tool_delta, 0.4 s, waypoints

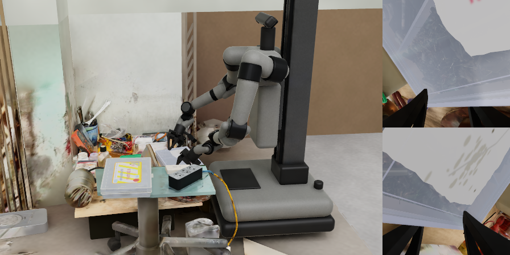R -104 910 2160, -38 79 -48, -35 -60 -72, 43. L -53 910 1912, -60 79 14, 72 61 -32, 43. Camera 946, 0 34 94, 100 0 0

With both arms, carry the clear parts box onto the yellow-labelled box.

R519545483491506501499 L529455460505508499499
